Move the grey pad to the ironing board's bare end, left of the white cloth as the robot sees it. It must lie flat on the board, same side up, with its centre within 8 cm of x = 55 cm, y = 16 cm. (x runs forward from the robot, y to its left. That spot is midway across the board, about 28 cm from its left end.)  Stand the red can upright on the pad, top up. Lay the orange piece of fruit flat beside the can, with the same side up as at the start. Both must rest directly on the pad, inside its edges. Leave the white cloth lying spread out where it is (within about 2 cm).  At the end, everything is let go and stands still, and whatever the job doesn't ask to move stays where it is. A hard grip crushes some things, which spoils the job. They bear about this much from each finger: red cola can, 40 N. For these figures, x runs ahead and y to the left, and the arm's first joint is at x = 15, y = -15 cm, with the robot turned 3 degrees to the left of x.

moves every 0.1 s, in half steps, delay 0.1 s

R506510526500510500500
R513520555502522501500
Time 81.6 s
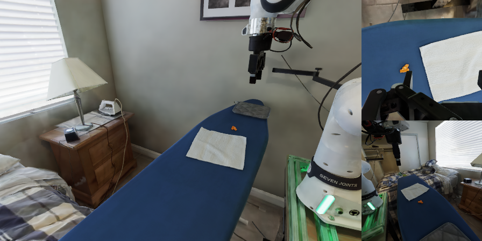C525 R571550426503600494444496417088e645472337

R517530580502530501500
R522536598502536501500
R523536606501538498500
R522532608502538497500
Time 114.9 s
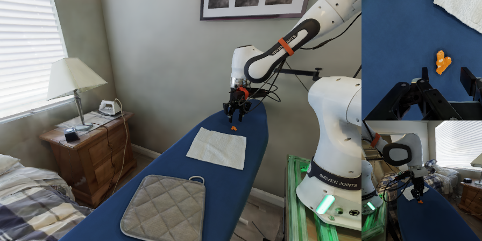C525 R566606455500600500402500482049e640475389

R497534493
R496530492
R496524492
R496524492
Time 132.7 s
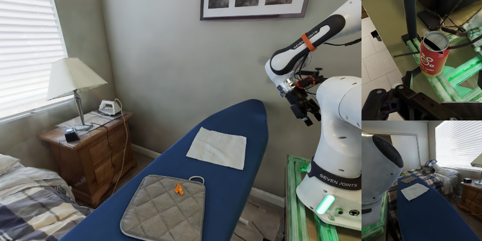C525 R643592419540564435415499447088e649474376

hold
hold
hold
R497504500
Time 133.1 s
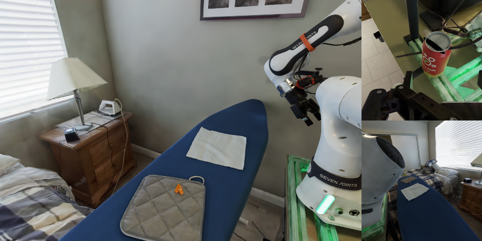C525 R643592419541564435415500447088e648474377

R497504500
R497502500
R497502500
R497502500
R497502500
R507524483496498499500
R517546465491496496500
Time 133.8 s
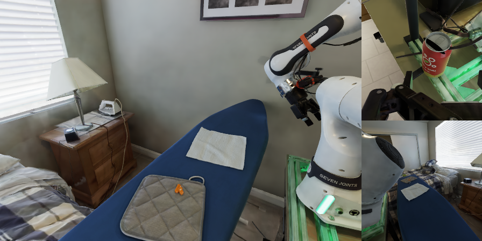C525 R643592419541564435415501447088e648474377

R525566447487494494500
R519558452489494495500
R521556446493494495500
R524556444495496497500
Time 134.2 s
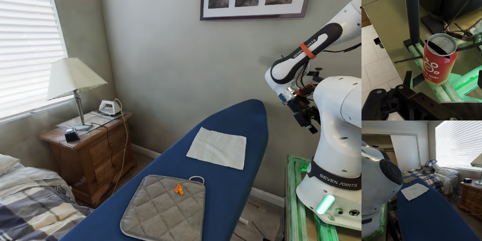C525 R647599414544559432416500446088e649475380

R520546453
R520546450
R518542454
R516542455
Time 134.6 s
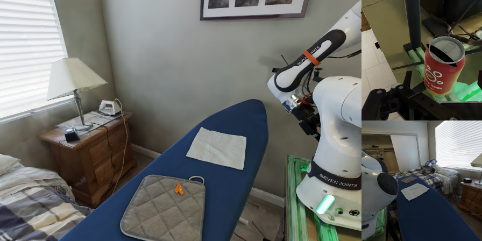C525 R651604407546557432417501445088e650476381

R510534465
R508530467
R506528470
R506526470
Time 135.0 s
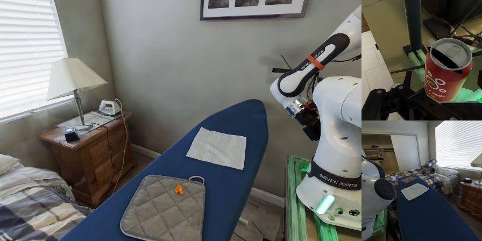C525 R654608403547556432417502444088e651477381

R506526470
R505526472
R504526473
R502524472
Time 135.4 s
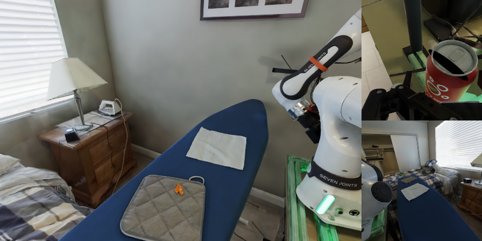C525 R656610401547556432417502444088e652477380

R501524474
R498520479
R495516482
R495514487
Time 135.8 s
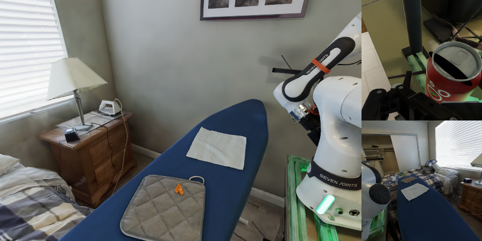C525 R657611399547556432417502444088e653477380

R494512488
R494512488
R494512488
R494512488
R496508492
R498504496
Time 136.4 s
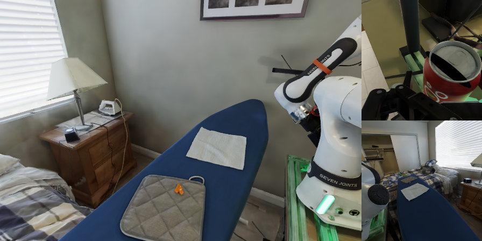C525 R656613398546557432417500445088e654478379

hold
hold
R500496503
R500496503
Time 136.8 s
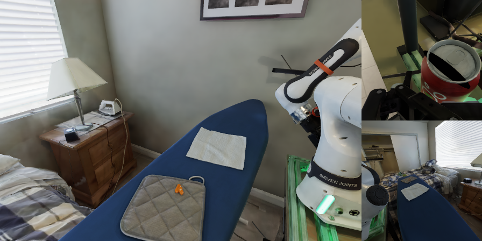C525 R656614397545558432417500445088e655478379

hold
hold
hold
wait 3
R501496498498500499460
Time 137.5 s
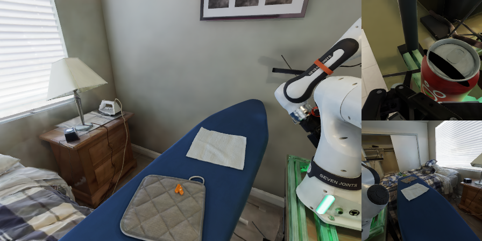C525 R656613398545558432417500445088e655478379

R501498498498500499460
R501496498498500499460
R501496498498500499460
R501496498498500499460
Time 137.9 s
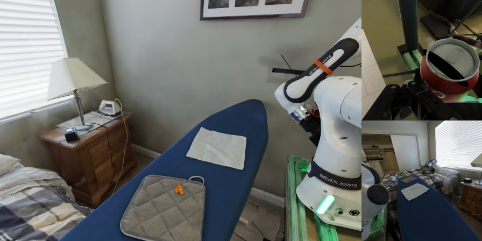C525 R656613398545558432417500445065e655478379

R501498498498500499460
R501498498498500499460
R501498498498500499460
hold
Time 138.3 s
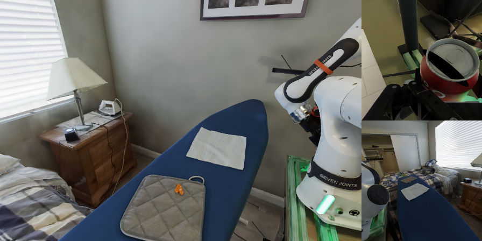C525 R656613398545558432417500445065e655478379

hold
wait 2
R494452505
R487404508
R465376519
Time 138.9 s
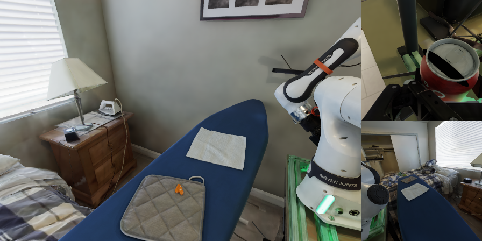C525 R655611398545557432416500445065e653477378

R450368523
R423384527
R400402535
R396426537
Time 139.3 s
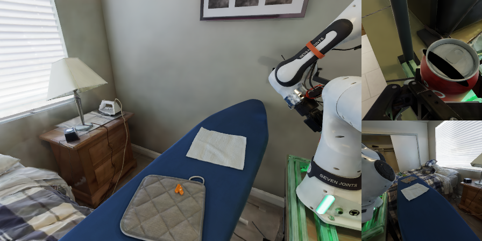C525 R646594402547556432417502444065e645471370

R401440533
R406452530
R436464521
R434470517
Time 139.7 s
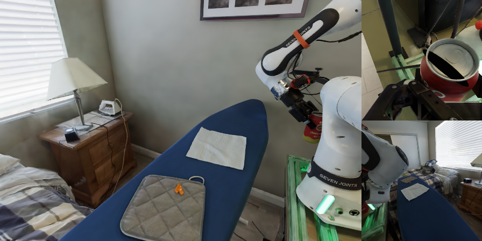C525 R631586405547557432417500443065e641469372

R426474515
R413474513
R430476512
R428478513
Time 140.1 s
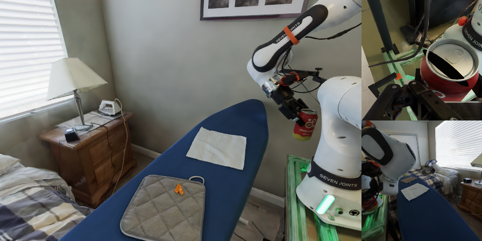C525 R620584406546557432417499444065e636468375

R423482509e429484507
R409484508e418484506
R424488511
R423490509
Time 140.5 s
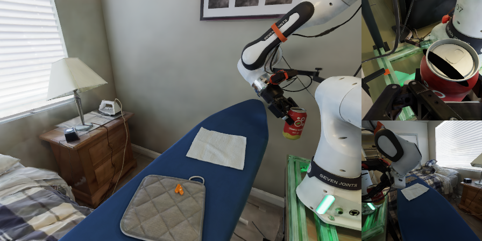C525 R607581405546556431417499444065e627467377

R417494508
R404496504
R424498508506500502490
R422500507506500502490
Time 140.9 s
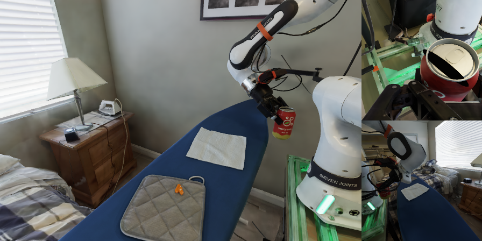C525 R596580403547555431417499444065e617465377

R418500502506502502490
R405500497505502503490
R426500502505502503490
R425500499506500502490
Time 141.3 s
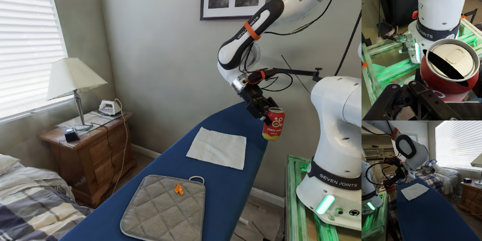C525 R586580400546555431417499444065e608465376

R421502494505500503490
R409500488505502503490
R429500494505502503490
R426500490
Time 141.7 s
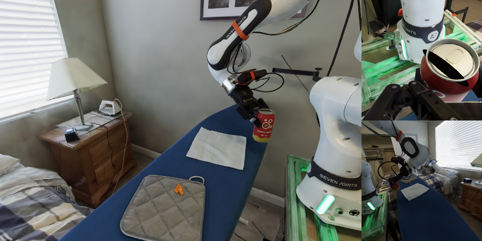C525 R575580397546556431417500444065e600465373

R423500485
R412500475
R430498485
R430498481
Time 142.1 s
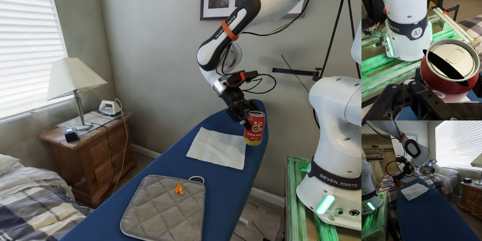C525 R565580392546556431417499444065e593466370

R427496476
R416494466
R432494475e479506492
R433494470e480506493
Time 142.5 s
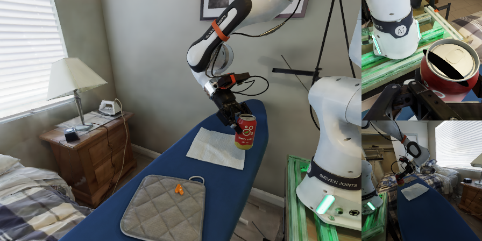C525 R555581387546557432417500444065e588467368

R429492465502502501490
R421492459
R435490471502504504490
R433492470
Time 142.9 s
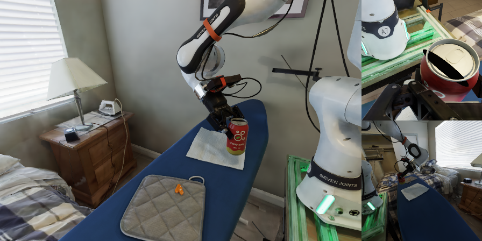C525 R546581379547557433418500443065e584468366

R429492465
R419494456
R431494466
R428496464
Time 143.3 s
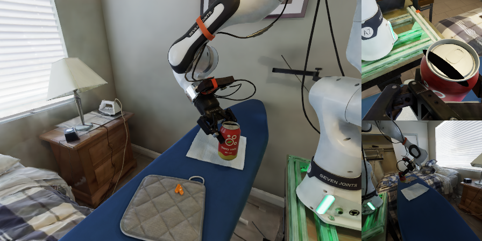C525 R537581372546557432418500443065e581469363

R424496462
R416494456
R429494465
R428492464
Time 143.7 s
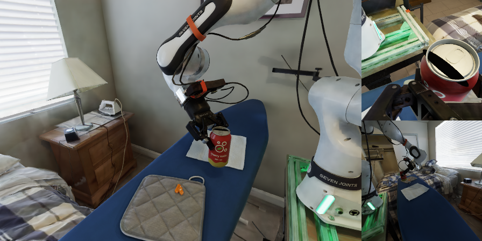C525 R528582364546558433418500443065e576471360

R424492462500502503490
R417490454
R431488466
R429488465
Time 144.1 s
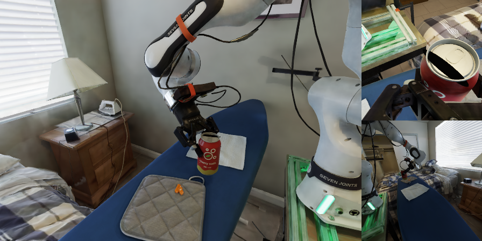C525 R518582356545558433418499443065e572473357

R424488462
R416488453
R428490464
R426490463502502501490
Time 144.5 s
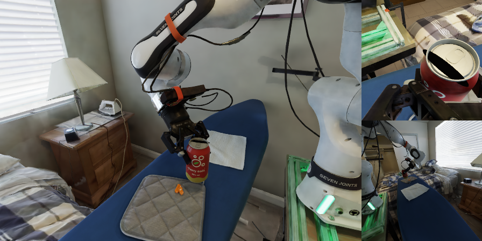C525 R509582348545559433418499443065e568476354

R423492461
R414488455
R428488467
R426494466
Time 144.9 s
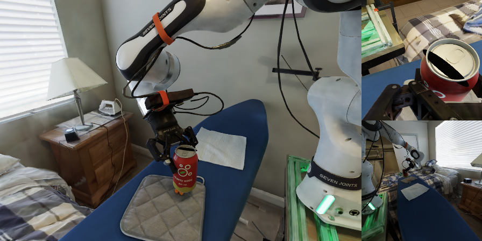C525 R500583340545559433418499443065e563479350

R423500463
R432498472e466530503
R438510476e465530505
R443518484
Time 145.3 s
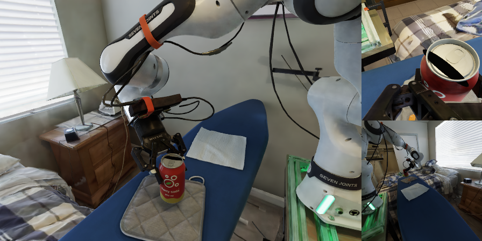C525 R493585333546559434418499443065e558484348

R452512498
R460520509500506503490
R466522513500506503490
R470524515499506504490
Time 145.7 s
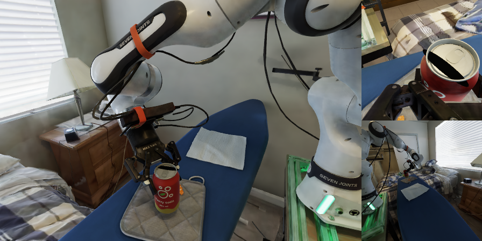C525 R490589330547559434418501442065e554487347

R470516515500506507490
R470514515500506507490
R471510514499504509490
R471508514497504508490
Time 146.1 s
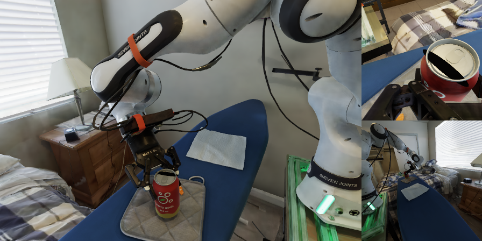C525 R490594330547559435418502443065e553489346

R472510515497504508490
R472512515497504508490
R471512517499504509490
R472508515498504510490
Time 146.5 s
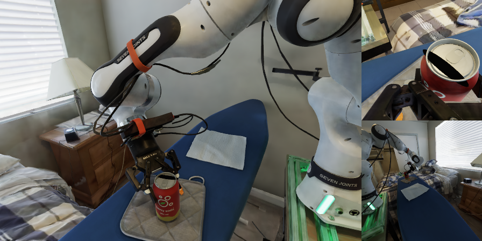C525 R490596330548559434418503443065e552491346

R471502514498504510490
R471502514499504509490
R471502514499504509490
R472502515499504509490
R472500515499504509490
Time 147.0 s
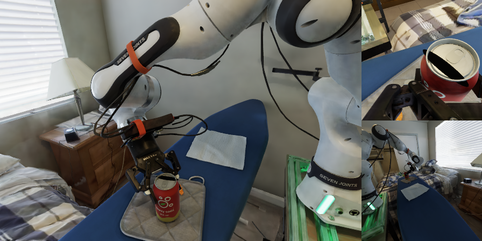C525 R489597330547559434418502443065e551491346

R474502516499504509490
R481502513500502507490
R489502509
R495504504
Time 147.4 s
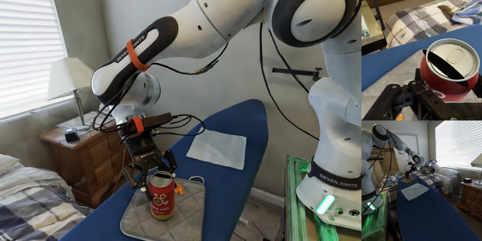C525 R486596332544559433417498444065e551491348

hold
R504502498
R504502498
R504502498
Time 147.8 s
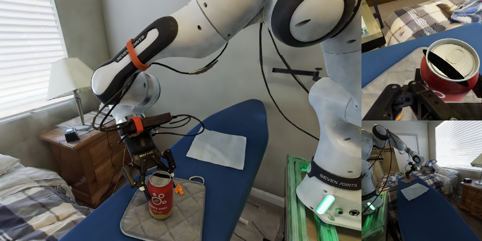C525 R485597332544560433417498444065e551491348

R504502498
R504502498
R504500498
R506500499
R506500499
R506500499501500498523
R504500501501500498523
R504500501501500498523
R504500501501500498517
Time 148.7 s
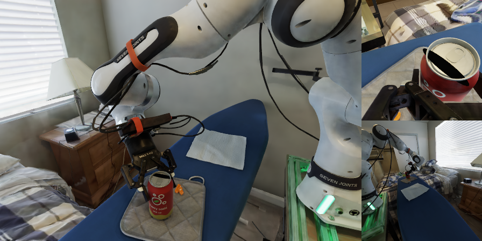C525 R486597331544560433417498444075e551491348

R503496502500500500508
R502492504
R502492504
R502492504
R502492501
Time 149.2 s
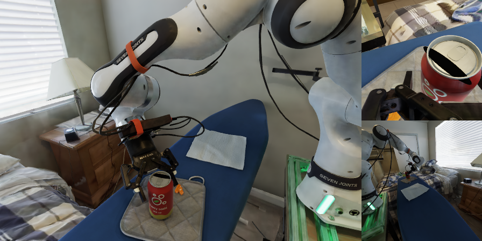C525 R486598331544560433417499444088e550492348

R502492501
R503492500
R503492500
R484462526
R467434550
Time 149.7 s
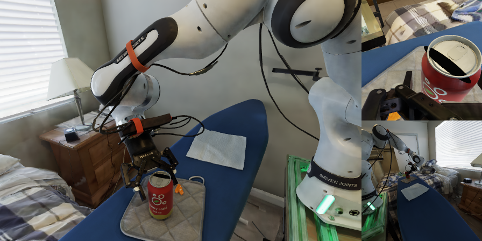C525 R485597332544561434417498444088e551491348

R456406577
R452390593
R466388605499502494500
R479394610499502494500
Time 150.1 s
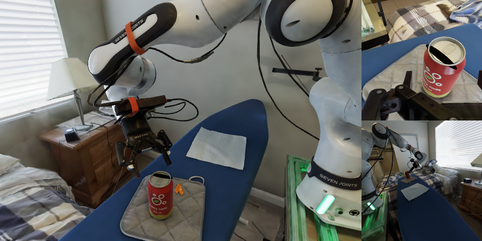C525 R481585342543561434418496444088e551491352

R489428575500502493500
R493460541500500493500
R495488511500500493500
R498502496500498493500
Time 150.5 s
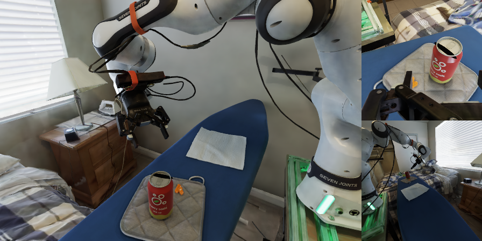C525 R479574355541561433417496445088e551490358

R497504493500498493500
R499504494500498493500
R497506498500498493500
R494506501
